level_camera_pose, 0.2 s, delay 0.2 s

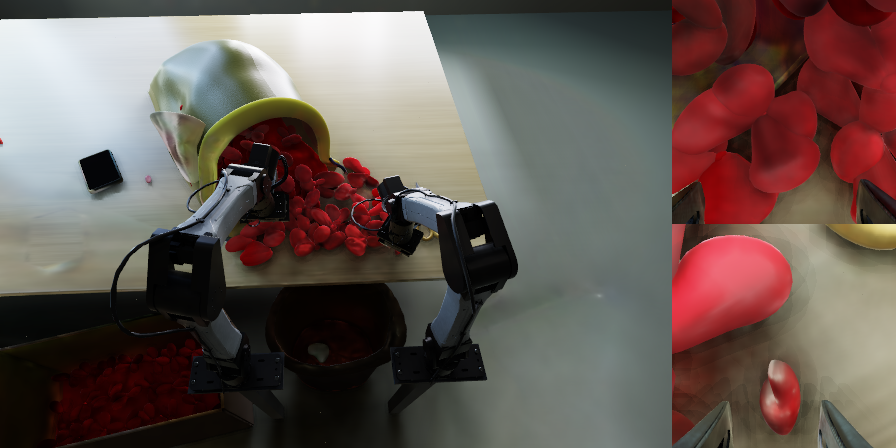R 172 871 499, 9 99 13, 84 0 -54, 42. L -170 772 535, -2 94 33, 100 1 6, 71. Camera 898, 0 83 55, 100 0 0
R543718375509599513584500446042 L457693384498594533600501506071

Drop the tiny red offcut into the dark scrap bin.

R544721375509599513585499447042 L458693384498594533600501506071
